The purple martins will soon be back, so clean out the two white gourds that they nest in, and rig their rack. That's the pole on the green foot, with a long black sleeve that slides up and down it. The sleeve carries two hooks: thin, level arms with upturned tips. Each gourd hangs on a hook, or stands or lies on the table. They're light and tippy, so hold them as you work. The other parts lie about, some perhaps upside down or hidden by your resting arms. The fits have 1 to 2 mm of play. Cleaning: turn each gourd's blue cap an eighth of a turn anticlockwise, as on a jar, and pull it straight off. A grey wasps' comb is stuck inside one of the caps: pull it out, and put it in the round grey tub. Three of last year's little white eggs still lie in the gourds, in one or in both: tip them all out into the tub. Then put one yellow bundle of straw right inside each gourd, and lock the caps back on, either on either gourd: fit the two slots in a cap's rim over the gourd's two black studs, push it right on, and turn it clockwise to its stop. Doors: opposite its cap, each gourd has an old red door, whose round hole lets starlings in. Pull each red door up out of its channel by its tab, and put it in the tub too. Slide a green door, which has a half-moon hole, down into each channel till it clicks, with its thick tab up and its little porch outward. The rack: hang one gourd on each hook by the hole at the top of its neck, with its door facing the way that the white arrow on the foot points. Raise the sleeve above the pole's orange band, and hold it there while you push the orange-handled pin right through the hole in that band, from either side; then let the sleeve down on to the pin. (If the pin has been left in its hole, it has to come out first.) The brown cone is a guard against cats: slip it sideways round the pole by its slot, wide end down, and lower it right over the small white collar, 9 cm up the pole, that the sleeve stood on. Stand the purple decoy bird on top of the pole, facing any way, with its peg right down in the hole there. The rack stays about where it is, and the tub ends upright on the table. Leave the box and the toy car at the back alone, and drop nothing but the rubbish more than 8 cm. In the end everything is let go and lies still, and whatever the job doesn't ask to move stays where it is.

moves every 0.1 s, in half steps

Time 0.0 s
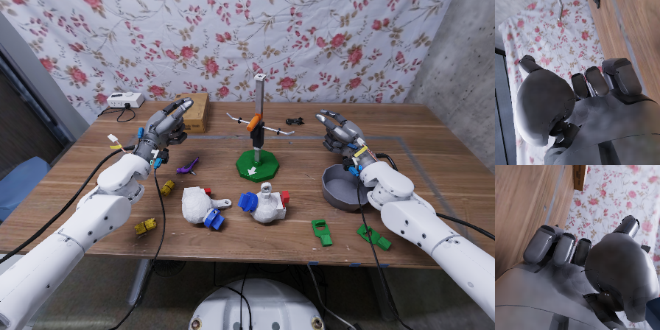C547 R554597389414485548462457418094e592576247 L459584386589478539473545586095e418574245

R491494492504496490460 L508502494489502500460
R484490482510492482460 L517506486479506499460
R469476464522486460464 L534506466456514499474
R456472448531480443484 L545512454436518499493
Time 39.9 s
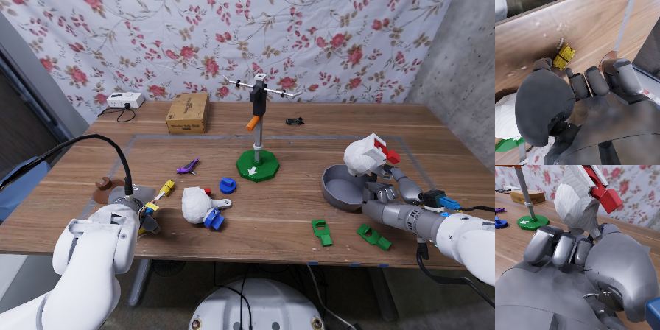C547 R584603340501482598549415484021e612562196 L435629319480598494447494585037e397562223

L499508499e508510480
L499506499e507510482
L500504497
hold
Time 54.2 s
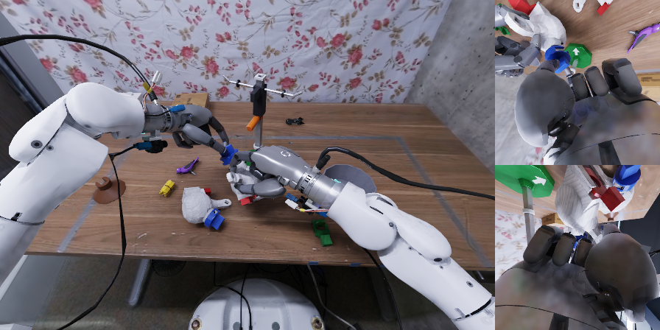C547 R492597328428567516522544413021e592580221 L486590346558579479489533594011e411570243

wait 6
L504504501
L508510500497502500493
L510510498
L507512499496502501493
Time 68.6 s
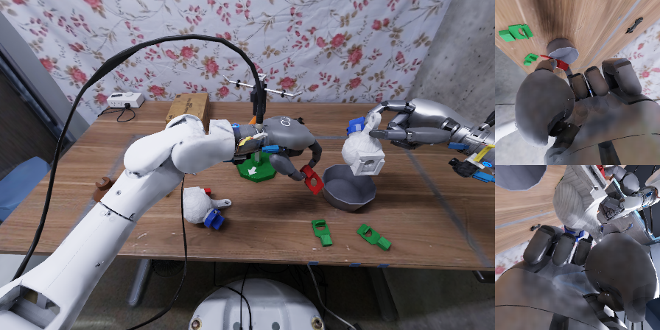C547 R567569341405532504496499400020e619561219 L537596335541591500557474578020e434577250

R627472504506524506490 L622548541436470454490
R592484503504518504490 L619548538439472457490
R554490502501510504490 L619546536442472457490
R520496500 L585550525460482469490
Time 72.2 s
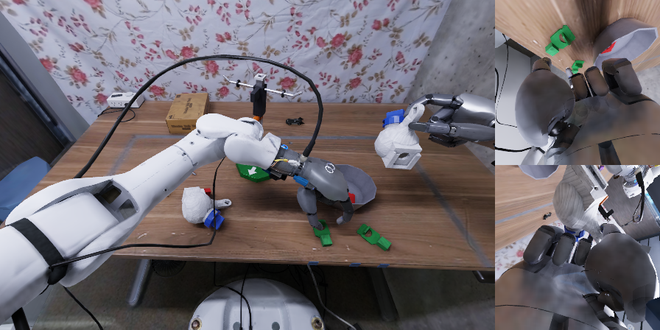C547 R583566342405529514485501401020e620559216 L548618312514597478597491523038e448560279

L496534482509514506500e497478520
L494532492504506504500
L494518503
L499506501
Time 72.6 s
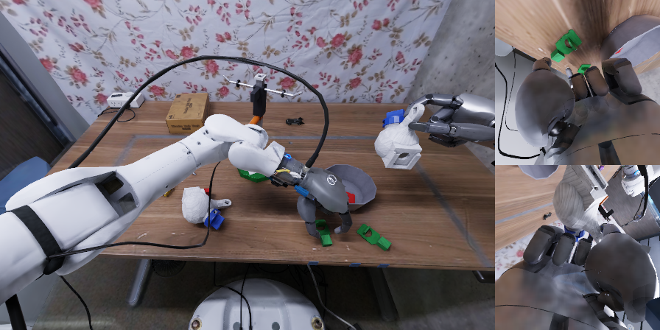C547 R583566342405529514485501401020e620559216 L547623310511597480598493518038e448558281

hold
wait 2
L504512499
L508528494500504500500
L506534491
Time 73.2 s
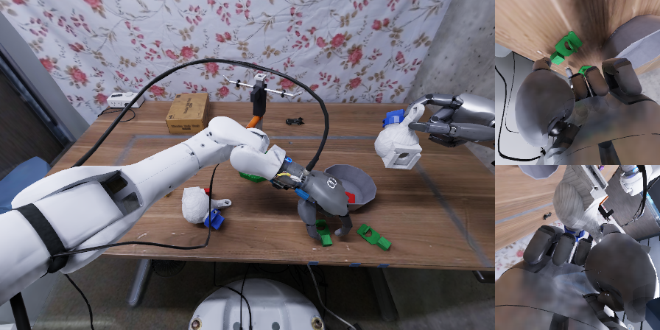C547 R583566342405529514485501401020e620559216 L548627309511597480598492517038e450557282

L504526493
L503518494
L501516496e496492507
L501512499e493490510
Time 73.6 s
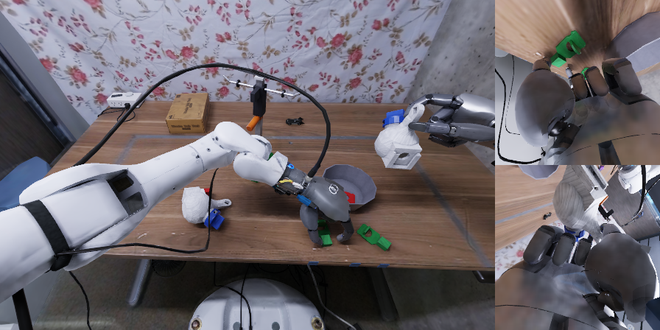C547 R583566342405529514485501401020e620559216 L549630308512597480598492517038e451557282

L493514501
L494510503
L497508500
L497506500
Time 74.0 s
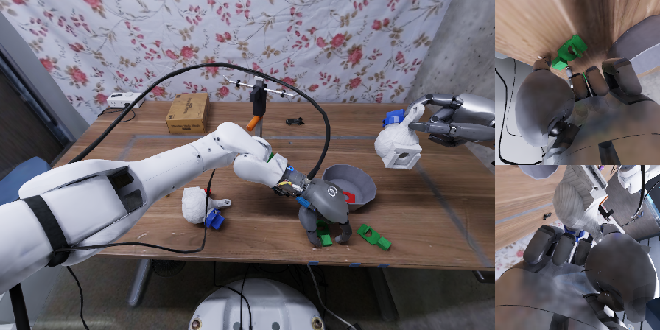C547 R583566342405529514485501401020e620559216 L549631308511597480598492516038e451556283

L497504500
hold
hold
hold
L500502500500500500461
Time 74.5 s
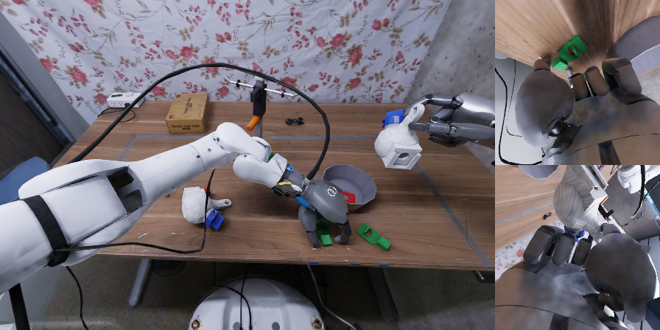C547 R583566342405529514485501401020e620559216 L549631308511597480598492517029e451556283

L500502500500500500461
L500502500500500500485
L500502500500500503485
L500502500500500503485
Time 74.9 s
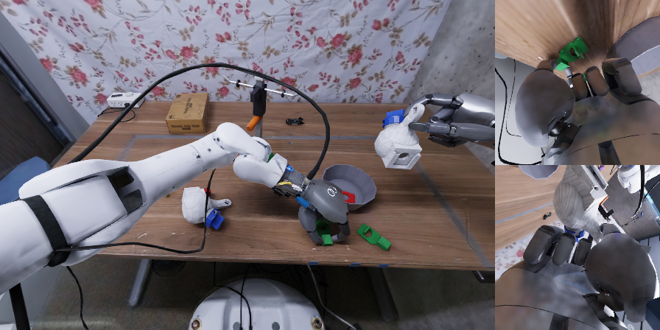C547 R583566342405529514485501401020e620559216 L549631308511597480598493517019e451556283

hold
hold
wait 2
L499496501
L499490501
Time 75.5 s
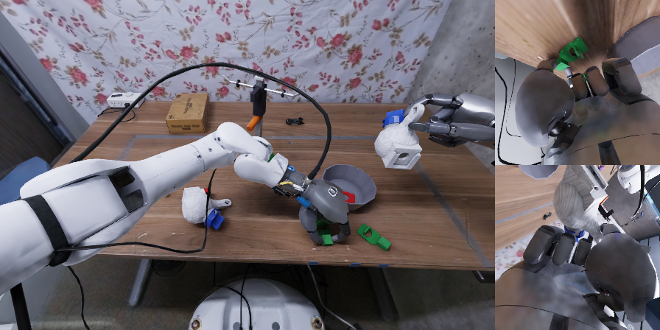C547 R583566342405529514485501401020e620559216 L549631308510598480598494517019e451556283

L500472500
L503456500
R500500500499502501490 L493432513497482480490
R499500501499506504490 L476418527493466465490
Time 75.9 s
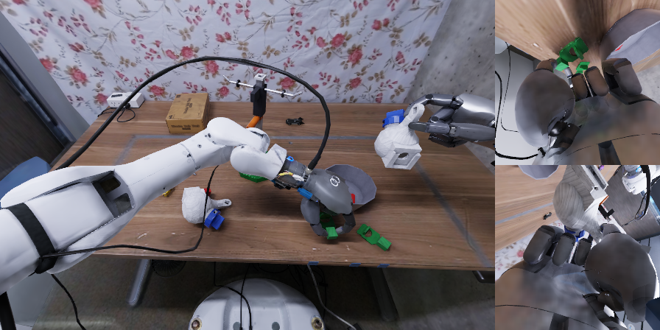C547 R584566342405528515484500401020e619560214 L549621310518596480596487524019e444559279

R486500514489528523490 L448422539488450455490e363550417
R473504524481548540490 L440424539488444449490e369548394
R434514519482556544490 L435426532487444448490
R407516521486558543490 L438426529487444448490
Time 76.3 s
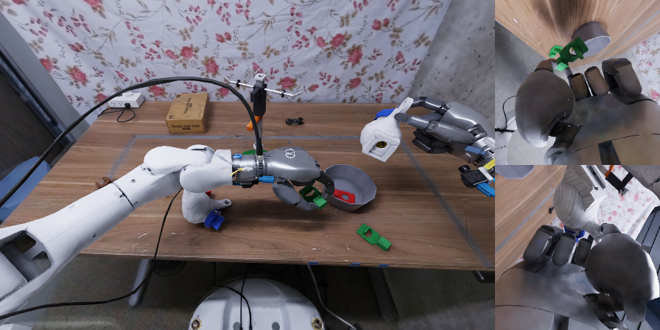C547 R578567349412508547452483414020e610566204 L539604320557581489570459558019e422568261

R377512522491558541490 L442426530485442446490
R367506530495562540490 L445424527485444446490
R359506530496550538490 L448424525485444446490
R359508530498540537490 L451420527487444445490
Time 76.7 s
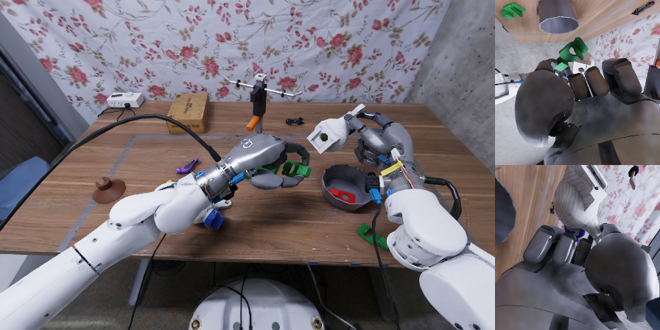C547 R556572355438493578428464440020e586580203 L529587329583555513523447582019e417575237

R370524527495522531490 L454418527487444445490
R372540523493506527490 L456416530485444444490
R407540515496502518490 L458414532487444442490
R431532511496500513490 L459414533488446444490
